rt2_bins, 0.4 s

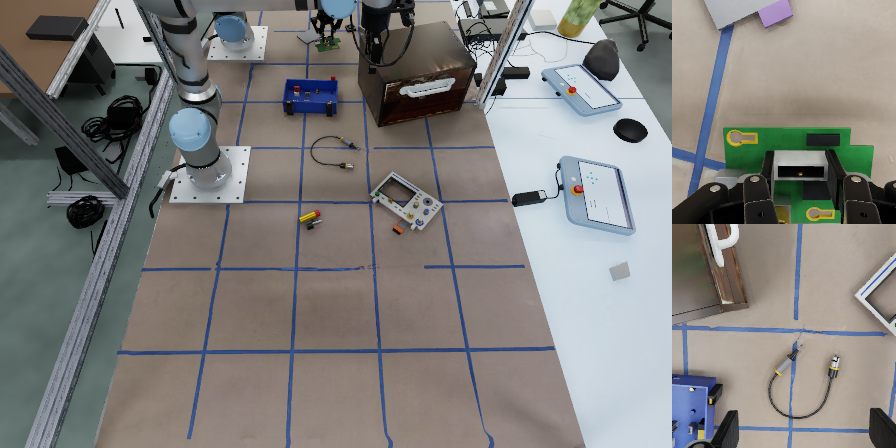R 538 -232 342, -3 -2 -100, 5 -100 2, 88. L 404 302 82, -1 0 -100, 95 30 -1, 38. Camera 436 -1136 1006, 0 49 -87, 100 -1 0

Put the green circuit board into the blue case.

0 128 128 128 128 128 128 0 126 112 151 128 126 77 255
